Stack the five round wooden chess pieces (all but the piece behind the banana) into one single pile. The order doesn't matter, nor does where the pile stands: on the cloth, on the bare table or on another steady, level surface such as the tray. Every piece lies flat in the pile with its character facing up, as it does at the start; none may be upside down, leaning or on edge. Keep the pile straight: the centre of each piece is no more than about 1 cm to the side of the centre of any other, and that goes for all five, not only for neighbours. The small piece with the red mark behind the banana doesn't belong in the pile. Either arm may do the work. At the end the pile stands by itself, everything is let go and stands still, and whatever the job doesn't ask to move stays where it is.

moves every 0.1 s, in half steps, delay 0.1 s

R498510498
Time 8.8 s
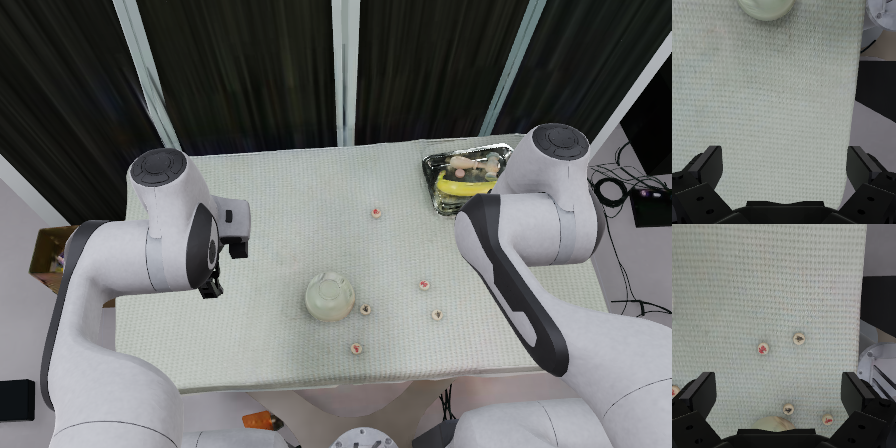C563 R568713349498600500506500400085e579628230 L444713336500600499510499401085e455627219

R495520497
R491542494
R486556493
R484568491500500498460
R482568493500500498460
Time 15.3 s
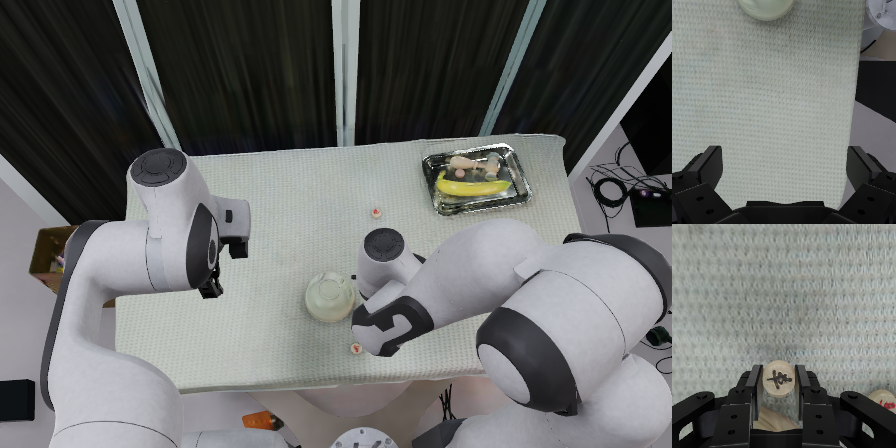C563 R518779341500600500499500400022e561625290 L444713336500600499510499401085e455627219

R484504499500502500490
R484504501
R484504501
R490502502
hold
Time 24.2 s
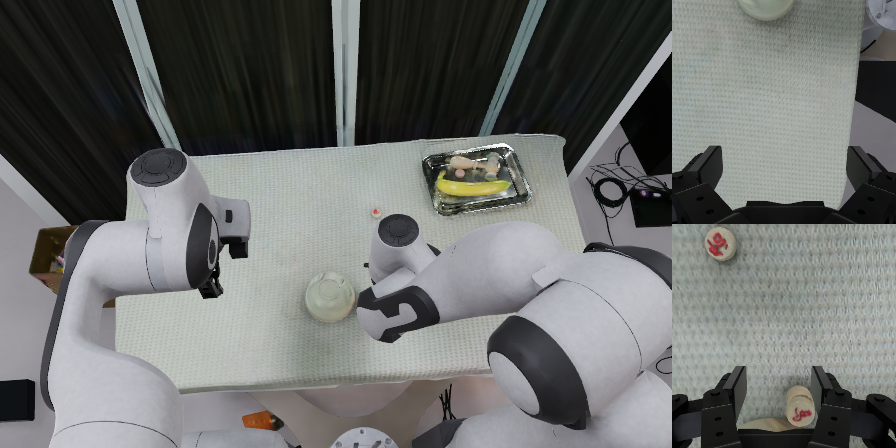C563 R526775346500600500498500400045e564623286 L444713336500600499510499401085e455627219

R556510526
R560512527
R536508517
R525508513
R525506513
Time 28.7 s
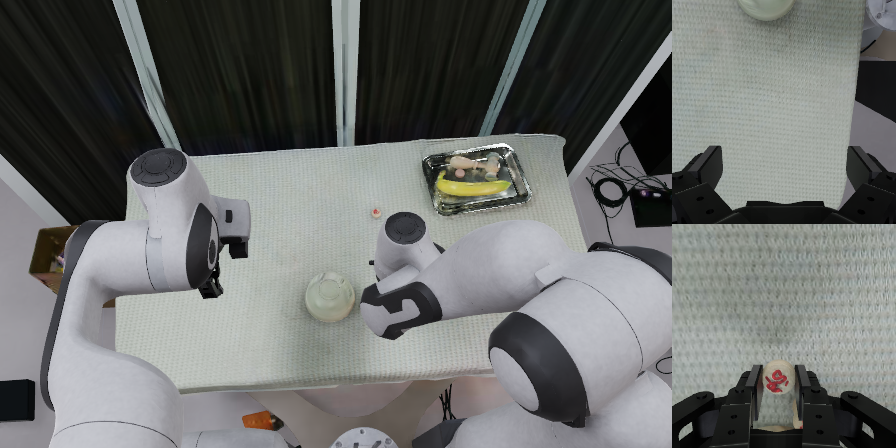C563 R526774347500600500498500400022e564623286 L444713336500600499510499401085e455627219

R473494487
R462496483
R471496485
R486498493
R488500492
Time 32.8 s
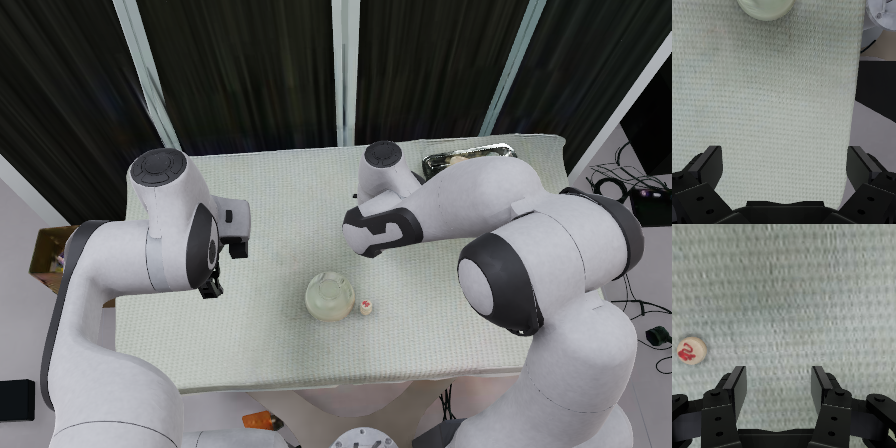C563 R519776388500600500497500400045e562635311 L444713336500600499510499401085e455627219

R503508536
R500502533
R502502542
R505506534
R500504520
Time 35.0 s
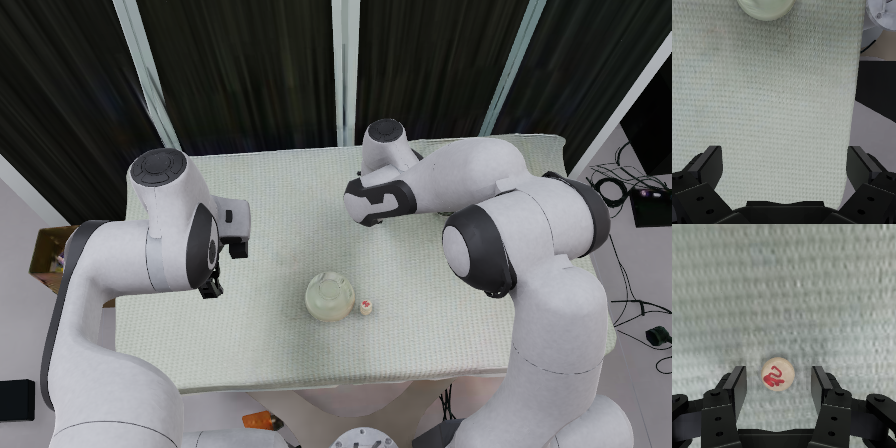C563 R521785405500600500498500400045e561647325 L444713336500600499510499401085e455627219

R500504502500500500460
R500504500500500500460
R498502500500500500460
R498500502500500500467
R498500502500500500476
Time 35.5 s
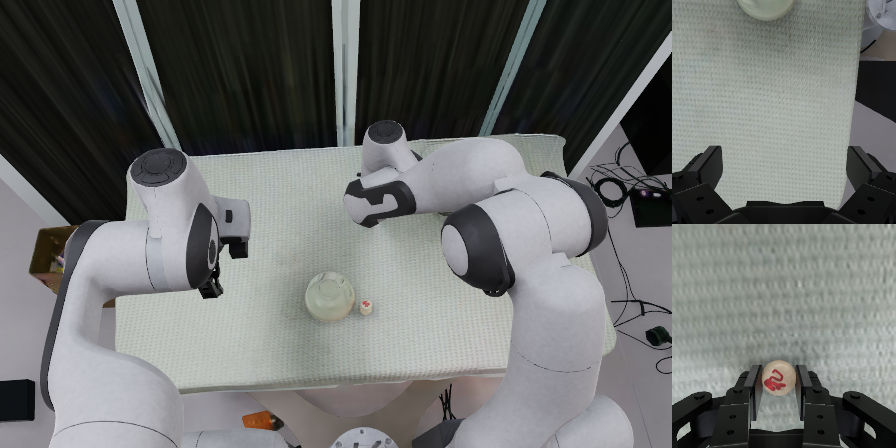C563 R521785406500600500498500400022e560648325 L444713336500600499510499401085e455627219

R500502500500500500478
R500488500500500500478
R500476498500500500478
R498454482
R497444466
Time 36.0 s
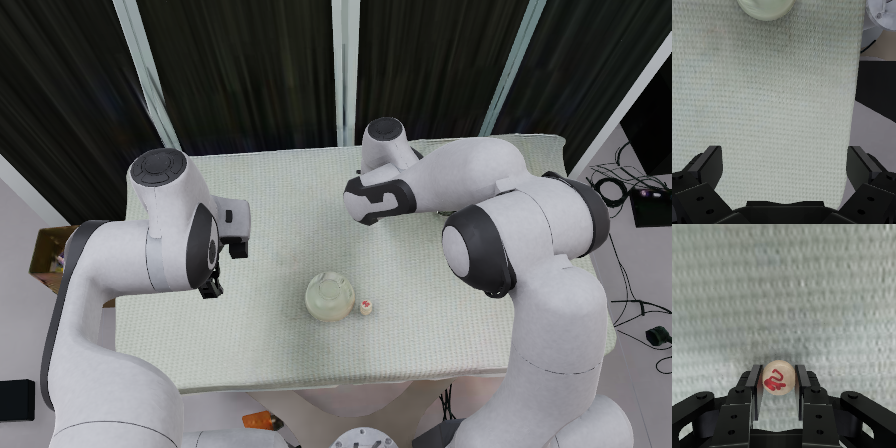C563 R521782406500600500498500400022e561646324 L444713336500600499510499401085e455627219

R495456444
R495472434
R494484428
R492486430
R492490430
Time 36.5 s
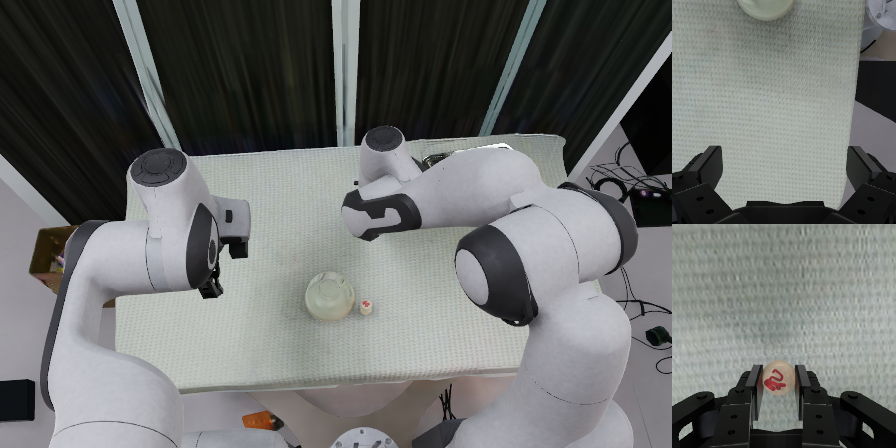C563 R519773389501600499498499400022e562636312 L444713336500600499510499401085e455627219

R492494428
R495496452
R496494452
R495496442
R493496422
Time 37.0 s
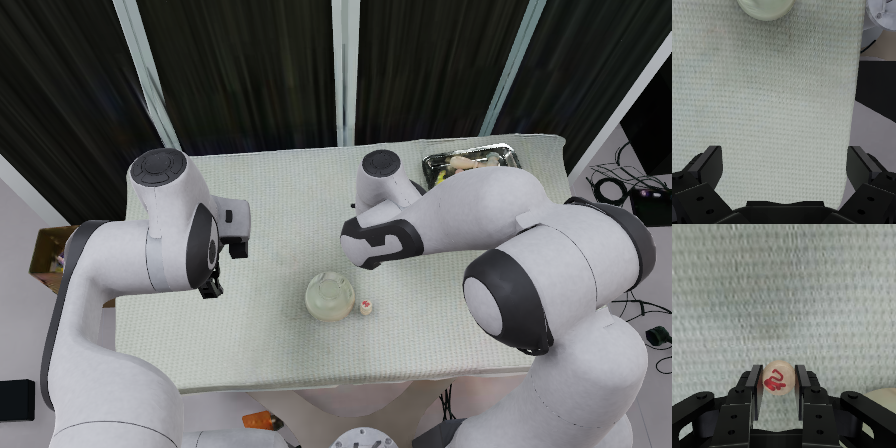C563 R518772374501600499498499400022e562630303 L444713336500600499510499401085e455627219

R493494446
R497494454
R495496446
R491494424
R493492446
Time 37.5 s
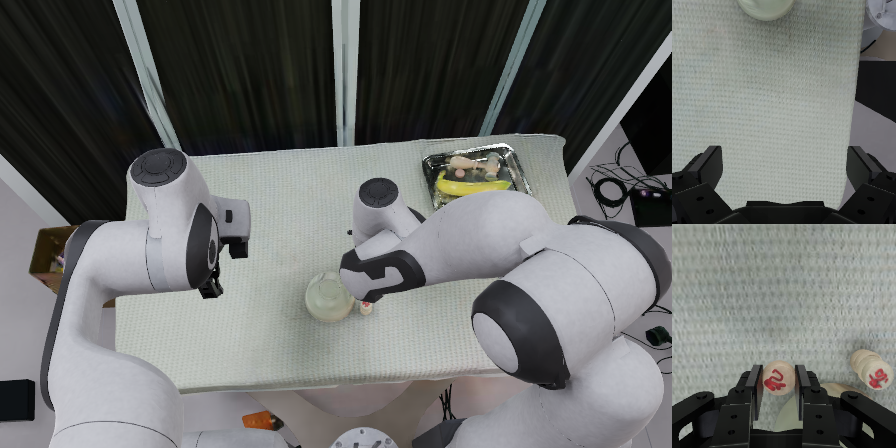C563 R516772360501600499498499400022e562627295 L444713336500600499510499401085e455627219

R496496460
R497500464
R495498454
R496494462
R500496478
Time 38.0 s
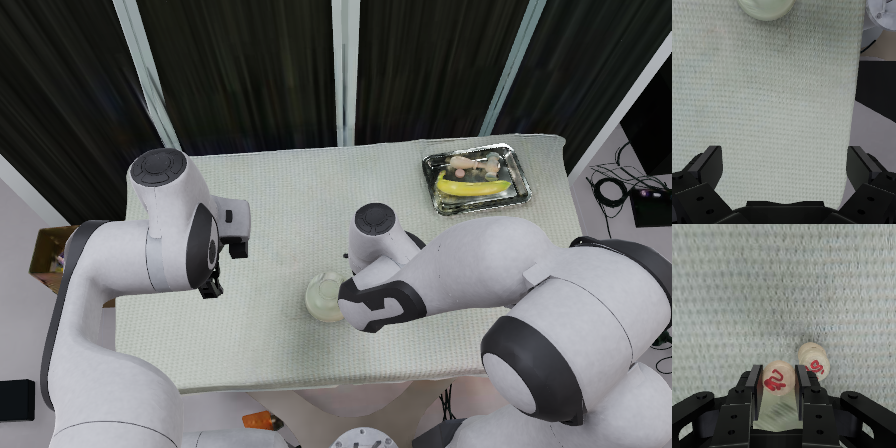C563 R514770347500600499498499400022e562624287 L444713336500600499510499401085e455627219

R498500482
R496502482
R498500482
R499500484
R499500486
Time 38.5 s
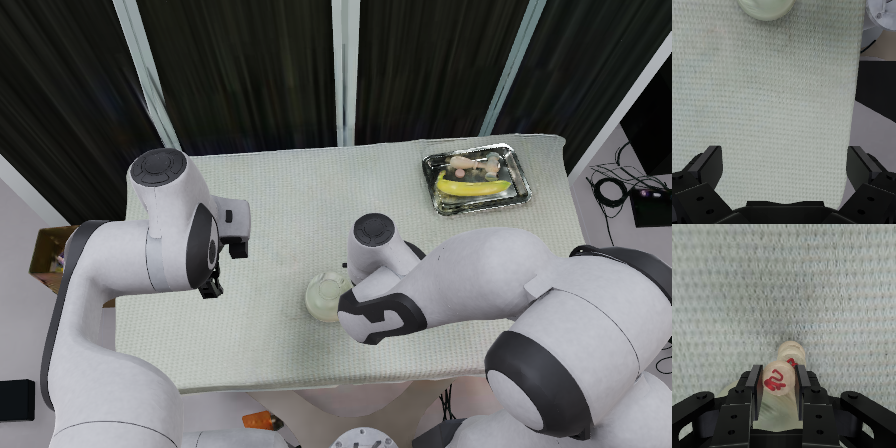C563 R514771343500600499498499400022e562623284 L444713336500600499510499401085e455627219

R497500484
R500498488
R501498494
hold
hold
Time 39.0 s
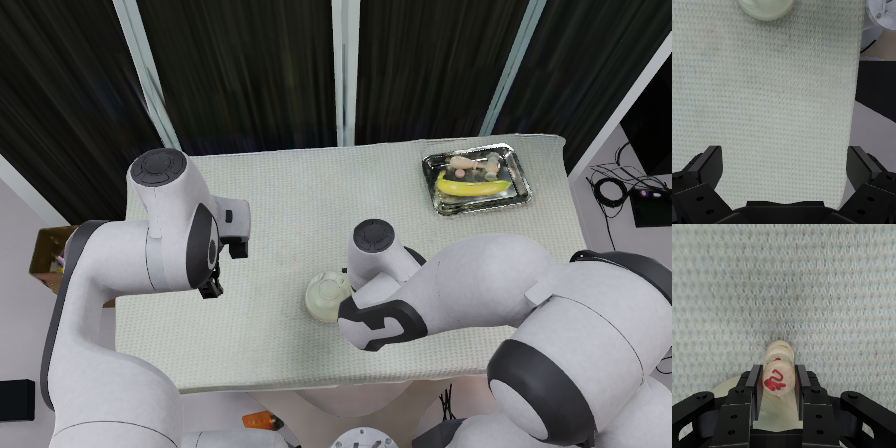C563 R514771341500600499498499400022e562623283 L444713336500600499510499401085e455627219

hold
R500508500
R500516500
R500518500
R500514502
R500506502502500500523
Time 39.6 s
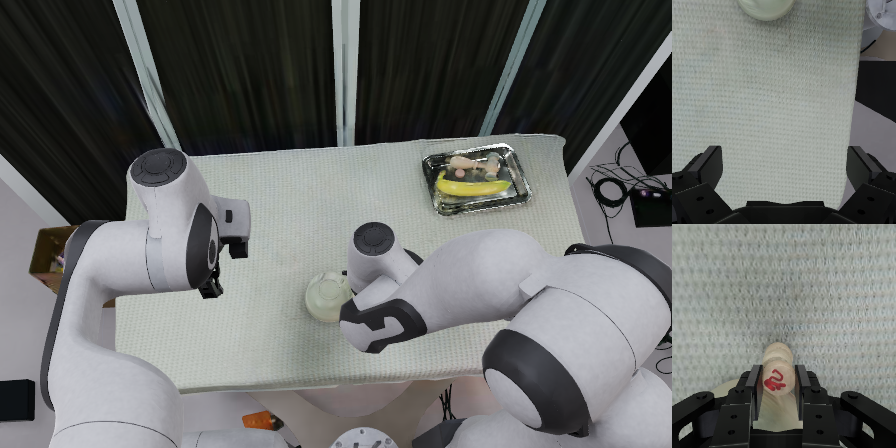C563 R514774341500600499498499400022e562623285 L444713336500600499510499401085e455627219

R500504502502500500523
R502504502500502500523
R502502502500502500516
R500490500500500500507
R498480500
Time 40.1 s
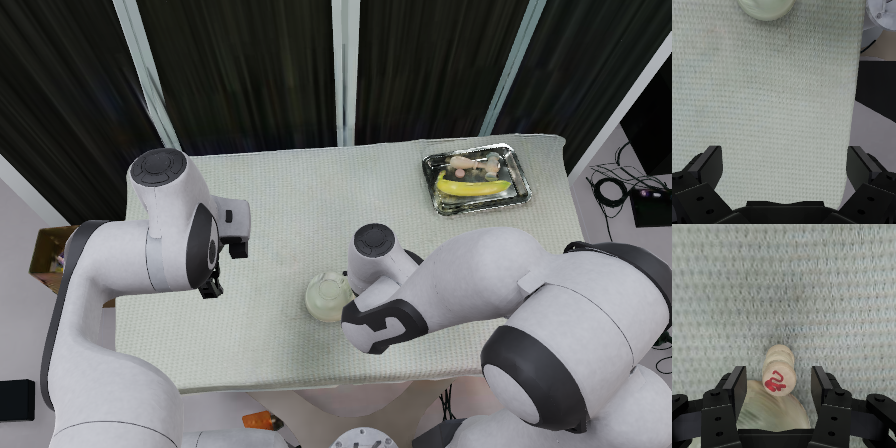C563 R514774341500600500497500400045e562623285 L444713336500600499510499401085e455627219

R500458500
R502446498
R502432498
R501428496
R502436498
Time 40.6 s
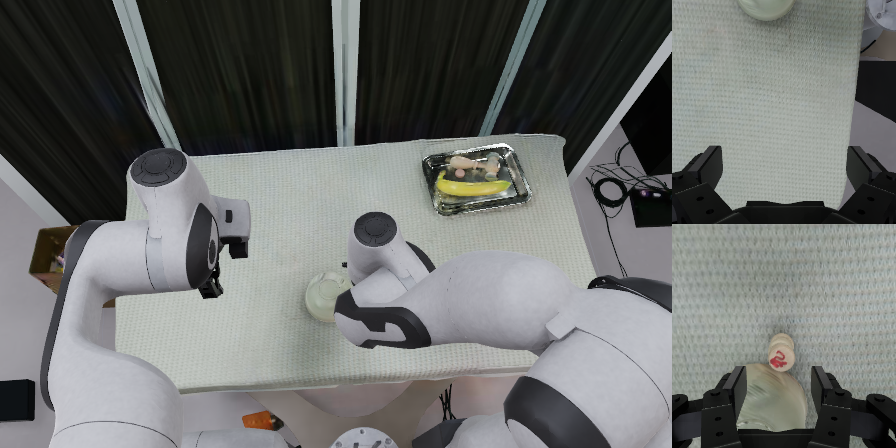C563 R514761341500600501497501400045e565621273 L444713336500600499510499401085e455627219

R502448498
R502478498
R500496498
hold
hold
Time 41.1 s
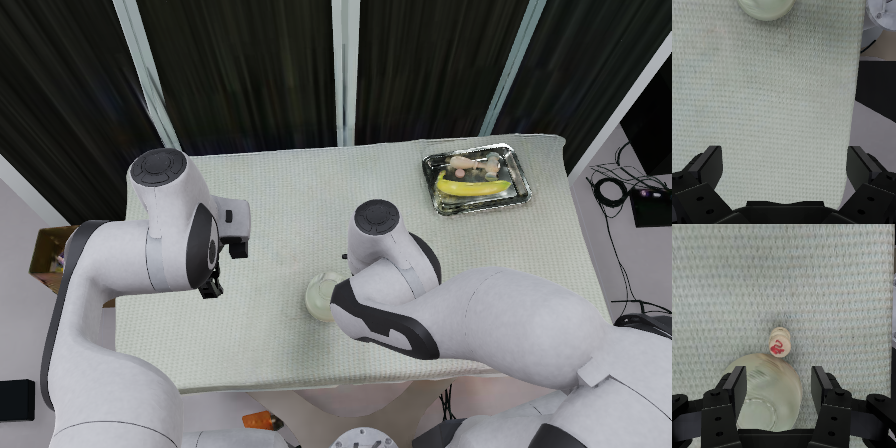C563 R514753341500600500498500400045e569620264 L444713336500600499510499401085e455627219

hold
hold
hold
hold
hold
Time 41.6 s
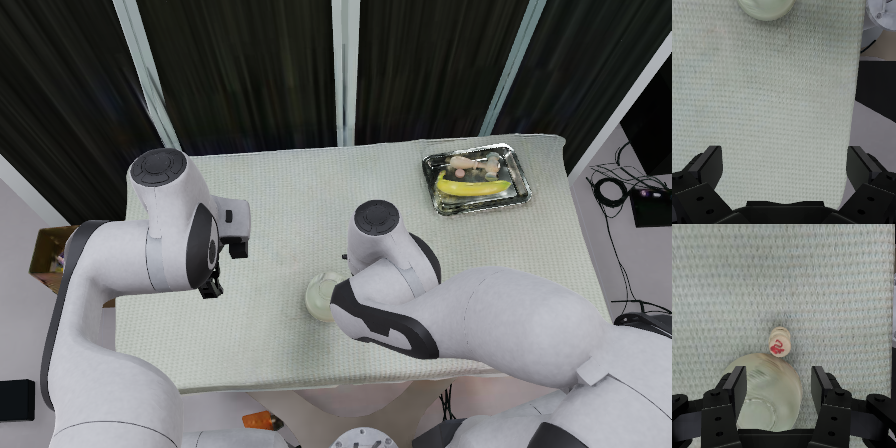C563 R514753341500600500498500400045e569620264 L444713336500600499510499401085e455627219

hold
hold
hold
hold
hold
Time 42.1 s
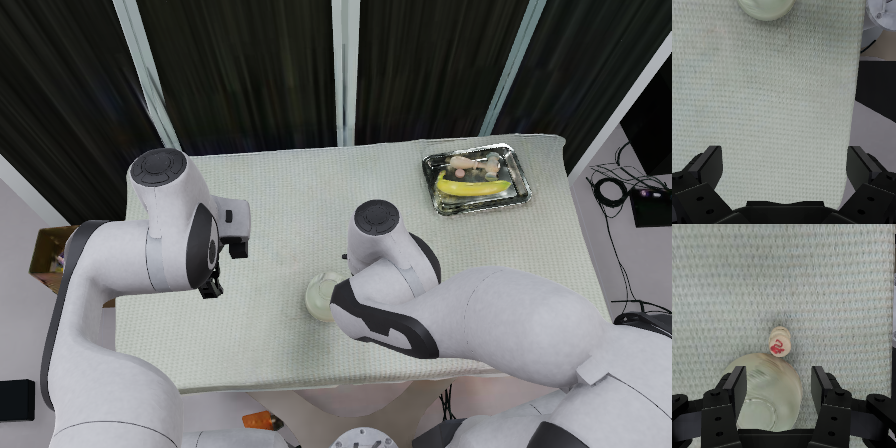C563 R514753341500600500498500400045e569620264 L444713336500600499510499401085e455627219

hold
hold
hold
hold
hold
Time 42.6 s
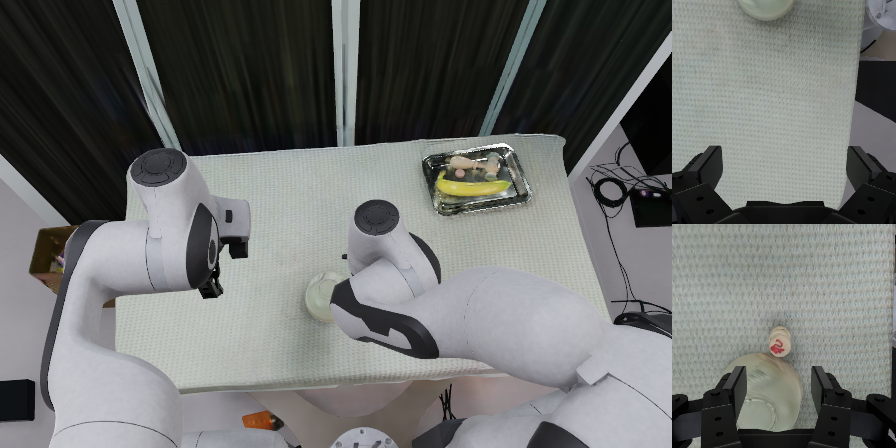C563 R514753341500600500498500400045e569620264 L444713336500600499510499401085e455627219

done
